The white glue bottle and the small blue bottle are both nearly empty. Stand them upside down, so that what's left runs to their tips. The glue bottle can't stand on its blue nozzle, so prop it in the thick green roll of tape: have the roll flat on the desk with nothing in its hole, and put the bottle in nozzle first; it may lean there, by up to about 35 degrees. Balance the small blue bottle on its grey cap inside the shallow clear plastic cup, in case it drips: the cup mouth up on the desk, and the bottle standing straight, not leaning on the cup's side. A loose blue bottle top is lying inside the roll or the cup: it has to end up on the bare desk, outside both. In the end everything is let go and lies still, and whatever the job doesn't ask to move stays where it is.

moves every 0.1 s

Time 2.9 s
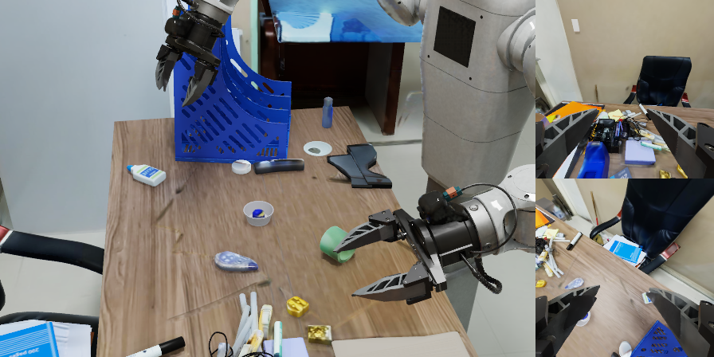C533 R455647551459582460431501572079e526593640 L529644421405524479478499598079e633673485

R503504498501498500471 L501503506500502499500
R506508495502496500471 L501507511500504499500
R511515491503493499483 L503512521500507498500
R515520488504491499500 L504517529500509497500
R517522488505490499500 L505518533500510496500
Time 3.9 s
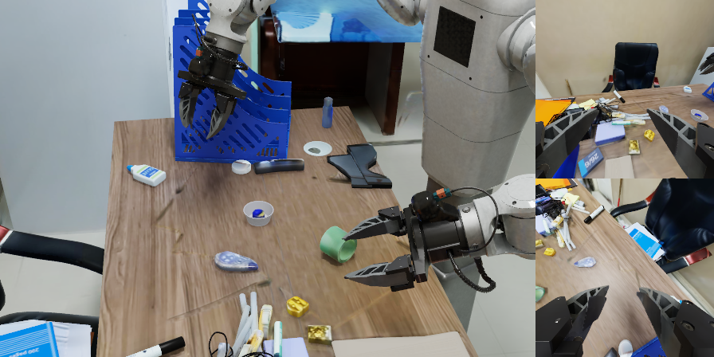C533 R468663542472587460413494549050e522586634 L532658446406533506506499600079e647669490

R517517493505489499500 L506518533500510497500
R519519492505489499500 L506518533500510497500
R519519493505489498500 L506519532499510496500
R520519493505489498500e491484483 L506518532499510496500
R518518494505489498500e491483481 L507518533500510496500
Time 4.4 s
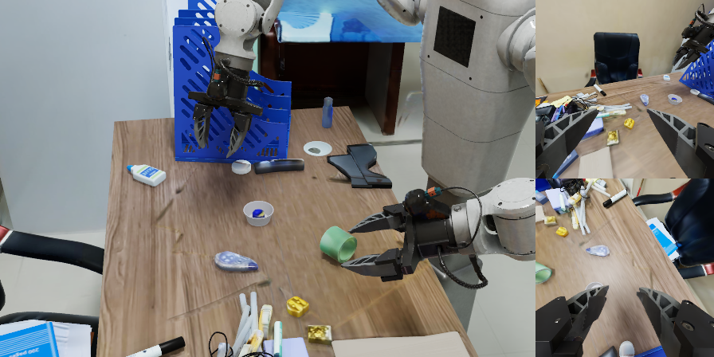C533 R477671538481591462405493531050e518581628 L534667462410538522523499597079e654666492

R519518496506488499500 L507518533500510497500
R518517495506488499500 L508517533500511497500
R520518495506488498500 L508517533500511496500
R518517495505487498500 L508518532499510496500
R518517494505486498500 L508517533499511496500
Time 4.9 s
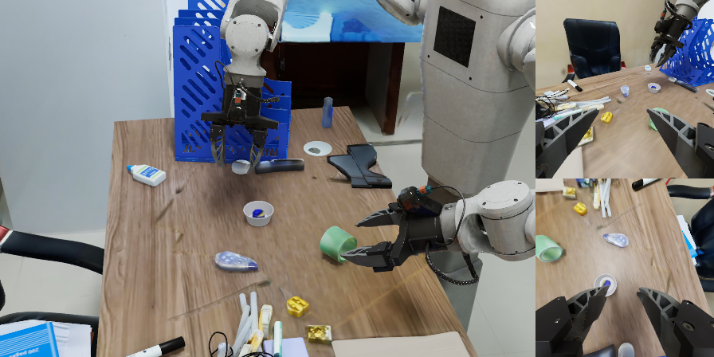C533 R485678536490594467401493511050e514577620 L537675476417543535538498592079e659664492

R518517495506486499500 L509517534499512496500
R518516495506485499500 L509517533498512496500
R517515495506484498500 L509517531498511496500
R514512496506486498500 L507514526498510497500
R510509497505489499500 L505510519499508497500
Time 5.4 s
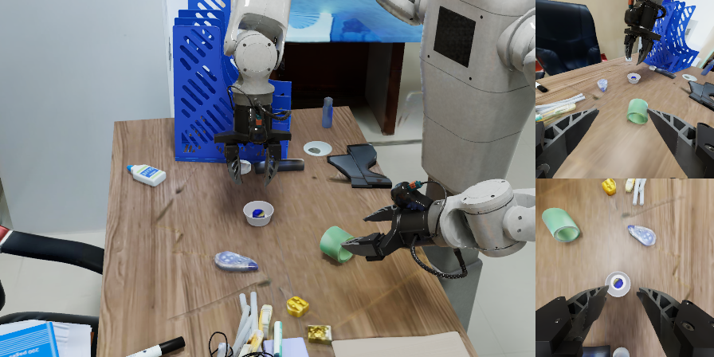C533 R494686534500597477402496482050e509574607 L541683492429549550556498583079e661662487

R507507497504490500500 L504509515498508497500
R506506498504490500500 L503509512497507498500
R506505498504491499500 L502508511498506499500
R505504498503493499500 L502507509499505499500
R502503499502495500500 L501505506499503499500
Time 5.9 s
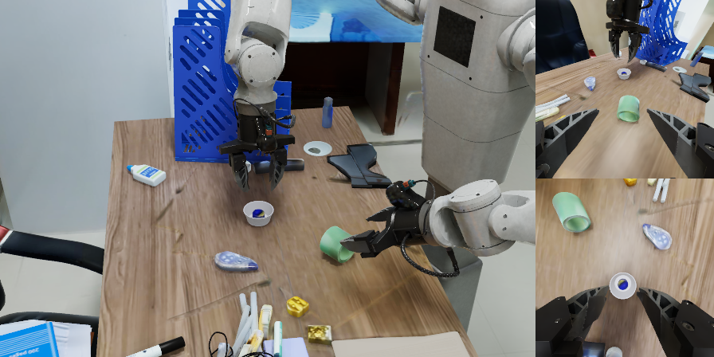C533 R497689533504598483405498468050e508572600 L542687497435553555564499577079e660662483

R502502499501496500500 L501504504499503499500
R502502499502495500500 L501504504498503499500
R502502499502495499500 L500505503498503499500
R502502499502495499500 L500505504499503499500
R502502499502496500500 L500505504499503499500
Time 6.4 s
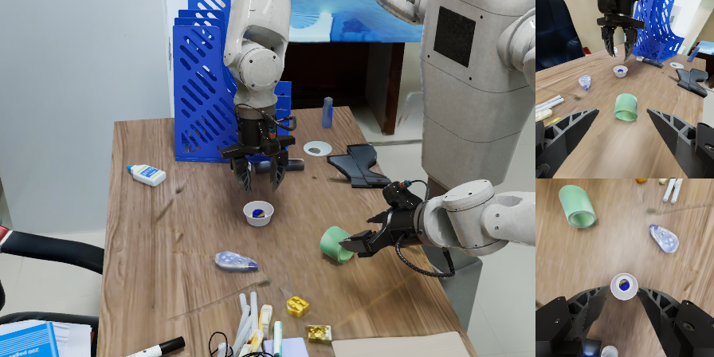C533 R498690533505599487408500460050e508572597 L542689499439555557568500574079e659662481

R502502500501497500500 L500503503
L500502501
hold
hold
hold
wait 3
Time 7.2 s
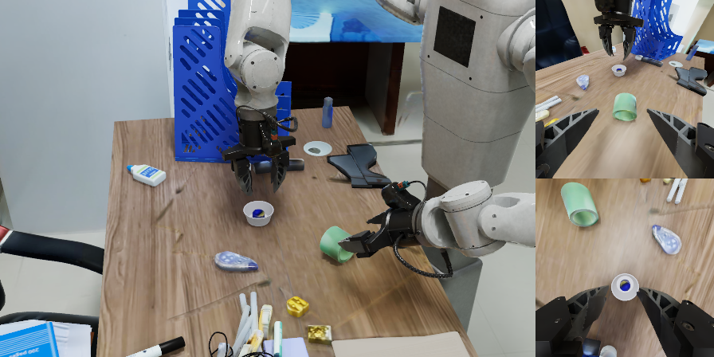C533 R498690533506599487409500458050e507571596 L542690500440556557568500573079e658662480

R497509503500500500486 L495507506499502500500
R495518507500500500486 L490515512499503500500
R496524507501500500492 L488520514500503500500
R499526504 L489521513501503500500
R501524501 L491520510
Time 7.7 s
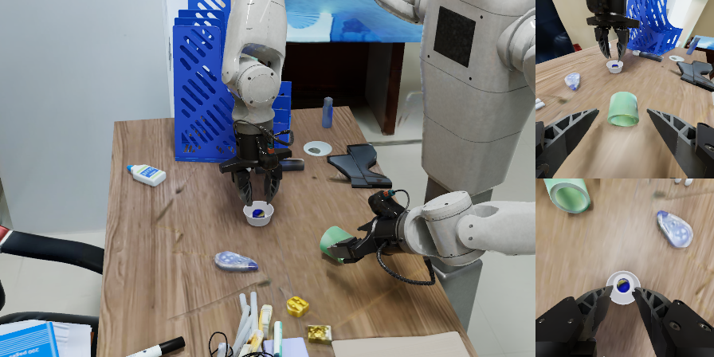C533 R497699535506599487409500458036e505576594 L538698505443556559572500569079e653665480

R502521500 L492518508501501500500
R501516498 L493515507
R501513498 L494512505
R500508498 L496507503
R500505498 L497504502
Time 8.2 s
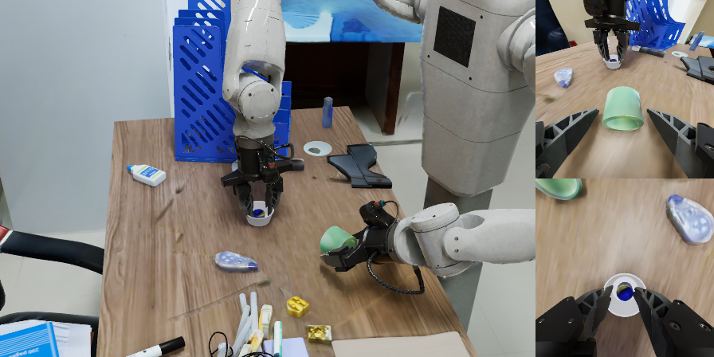C533 R497706535506599488409501458036e503581591 L535704507444556560573500568079e651666481

R499502498499500500481 L498501501500500501469
R500500498499500500481 L499500501500500501469
R500500499500500500490 L499500500500499500481
R500500499500500501493 L499500500500499500493
R500500499500500501493 L499500500500499500493
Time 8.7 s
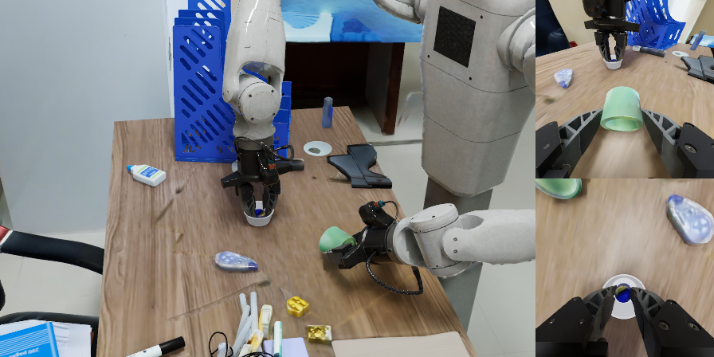C533 R497707534506599488409500458025e503581591 L535704507443556560573500568056e650666481

R500499499500500500493 L500500500500500500493
R500489499 L500492500
R500479499 L500484500
R499469499 L499474500
R499464499 L499470500
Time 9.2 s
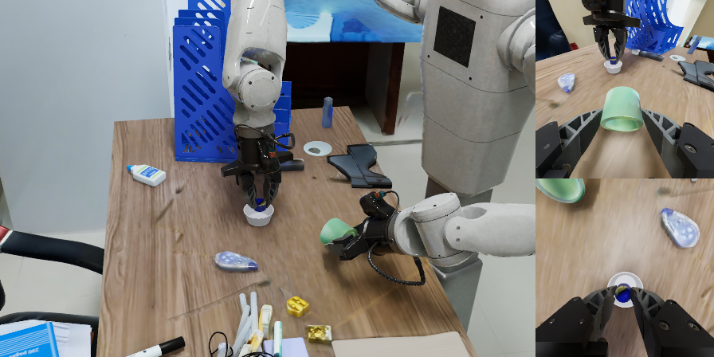C533 R497698535506599488409501458025e505577593 L535698507444556560573500568056e650666480

R498476498 L498479500
R498491499 L498491499
hold
hold
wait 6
R496495500 L496499499498502501490
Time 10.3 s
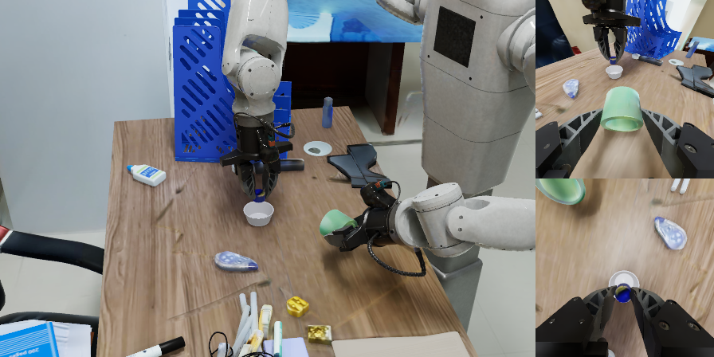C533 R497694534506599488409500458025e506573595 L535694507443556560573501568056e649666478

R492490501 L491499499495504503490
R480486503499498500490 L483498498490508506490
R472484506499496500490 L478497499487511508490
R465493508500496501490 L474495498486512508490
R465503509500496501490 L474496498486512508490
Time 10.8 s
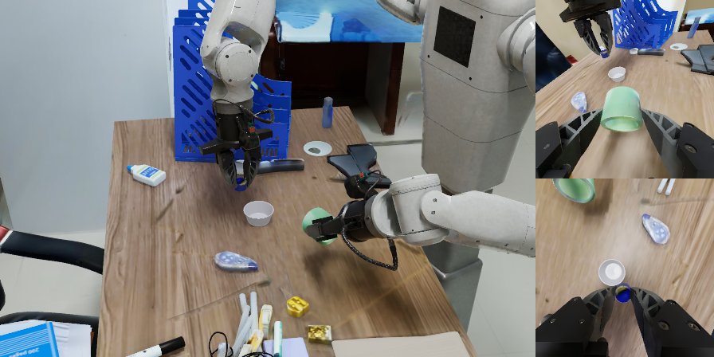C533 R486689537508599487412501453025e507572596 L525692506446562557582521553056e638667470

R468513511501496501490 L474495497486512508490
R470518511501496501490 L475496498486512508490
R474523509500497501490 L474495497485511508490
R477527509500497500490 L474496498485511507490
R486527506 L473495499486512507490
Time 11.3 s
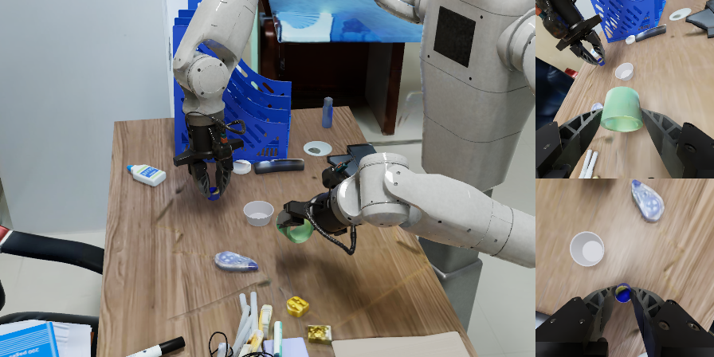C533 R473697540508599487415500448025e504578592 L514690504449569551586542530056e624666463

R493525504 L473495499486512507490
R498520501 L473495499485512507490e467488485
R499516499 L474496499485512507490e467486485
R499510498 L473497497485512507490
R500507498 L473497498485511506490
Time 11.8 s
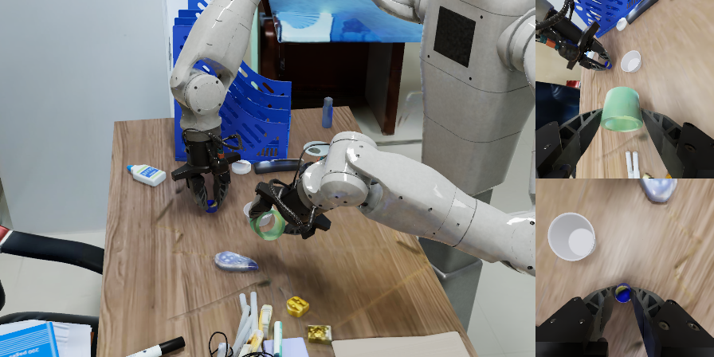C533 R472707542508599488415501448025e502584589 L499688502450576542583556496056e606659456

R499503498500499501521 L474497499485511505490
R499502498500499501521 L474497499485512505490
R499499498500499501514 L474498499484512505490e469481495
R500498499 L474498499484511505490e470480495
R500491499 L474498499483511505490
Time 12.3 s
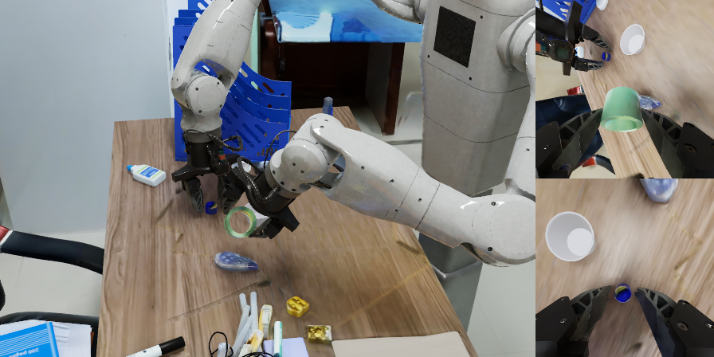C533 R472706541508599488415500447044e502584589 L487687500451582529574557463056e591652454

R499486500e503488499 L475499499484511504490
R493479506503498503534e506481497 L476500500484512503490
R488474512507496505534 L476500498483511503490
R480478517511494509521 L477501499483511503490
R475486520513493512500 L478502499484511502490
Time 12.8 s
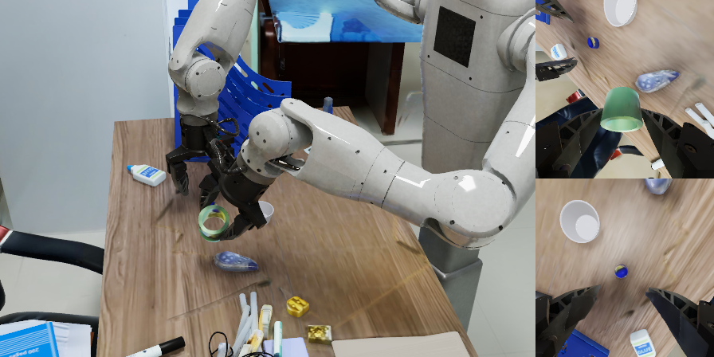C533 R466697547498600500418499442078e505576586 L475687499451586514561545434056e578644457

R474493521514492512500 L478504499484511502490e477480507
R473495520514492512500 L478504499483511502490e478480508
R472496518514492513500 L480507498482511502490
R472497518514492513500 L481508500483511502490
R475499517513492512500 L483511499483511502490
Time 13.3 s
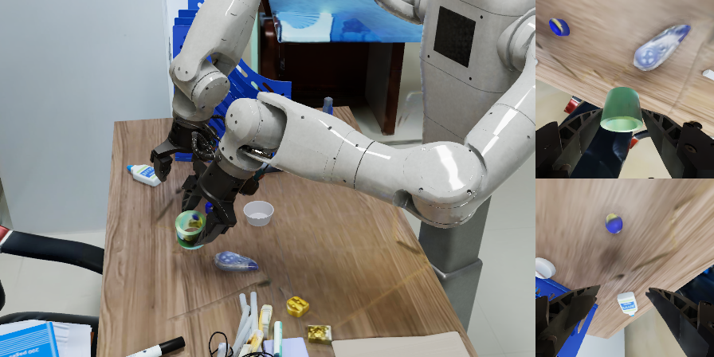C533 R452694557474594522428496431078e506574577 L464689498449586497544523413056e568636462

R476500516513492512500 L483512499483510502490
R479500515514491513500 L485517500483510501490
R481500513514491513500 L485519500483511500490
R486501512513491511500 L491522500489507500490
R488501512513490511500 L496523499495503500490
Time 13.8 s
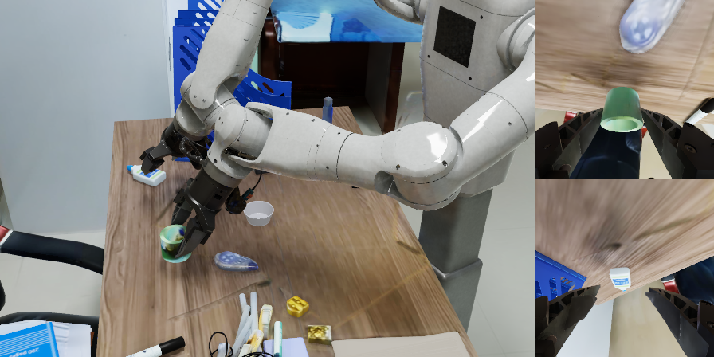C533 R441693564449578536439497421078e507577567 L457697497446583484530501405056e562634470

R492502511511490510500 L500521499
R496503509508491508500 L501518501
R499502505504495503500 L500512502
R501502502 L501509502
L500505502499501500524
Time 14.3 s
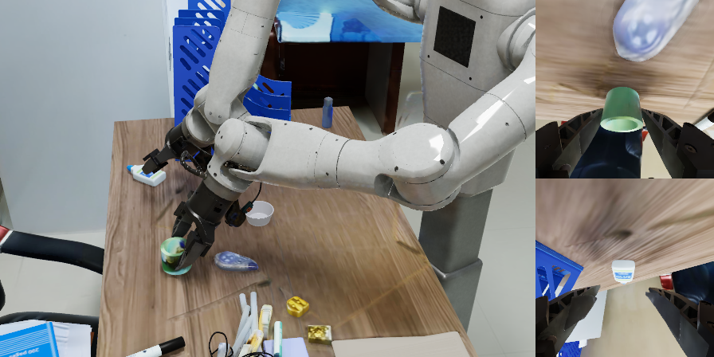C533 R439694568439570538447500415078e507579564 L457703496446583483530500405059e562635471

L501504502499501500524
L501501502500500500516
L501499502
L504491502
L507485503
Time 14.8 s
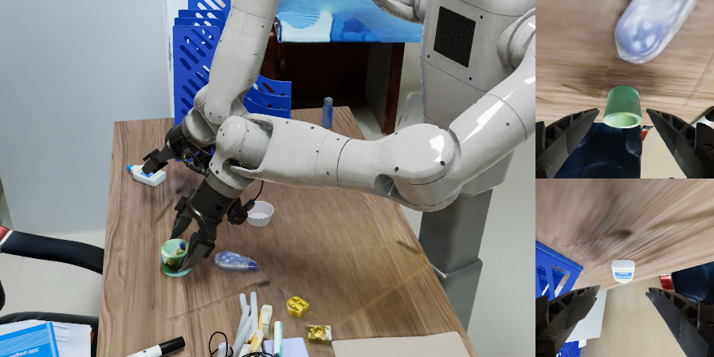C533 R439694568439570538447500415078e507579564 L459701497447583483530500405078e562635471

L504488502
L503490503
L504490501
L504489502
L503491502
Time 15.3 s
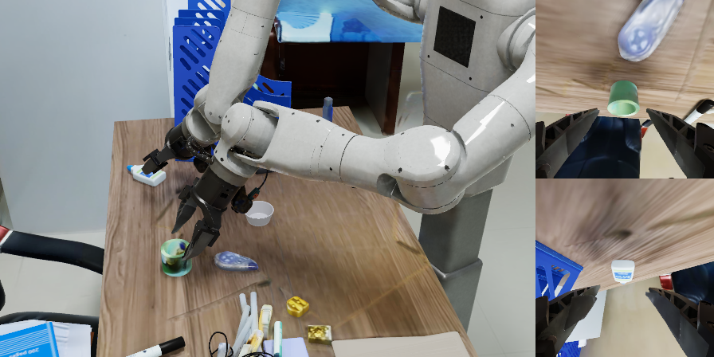C533 R439694568439570538447500415078e507579564 L460696498446583483530500405078e563634468

L503493501
L502494501
L502495500
L502495501
L502495501
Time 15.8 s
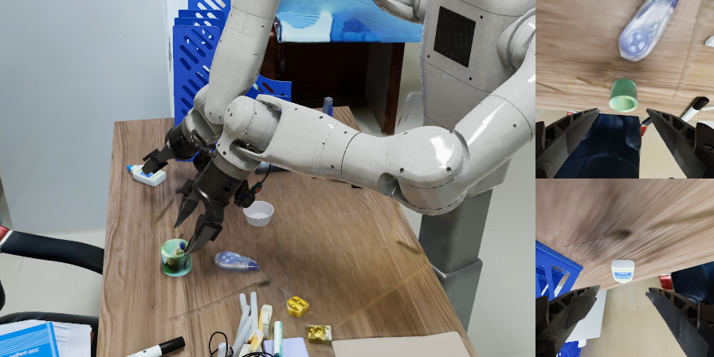C533 R439694568439570538447500415078e507579564 L462693498446583483530500405078e564634467

L501496501
hold
hold
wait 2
R496511504500499500492
R493523509500499500492
